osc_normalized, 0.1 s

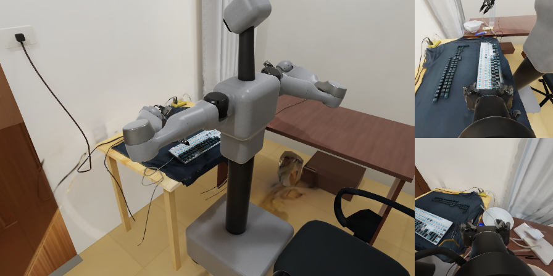R 294 -455 168, 74 29 -61, 36 -93 0, 88. L 275 129 72, 1 -65 -76, -100 1 -2, 88. Camera -585 946 831, 55 -65 -53, -76 -65 0

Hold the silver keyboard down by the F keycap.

[0.000, 0.000, 0.000, 0.000, 0.000, 0.000, -1.00, -0.063, -0.050, -0.022, 0.000, 0.016, -0.068, -1.00]
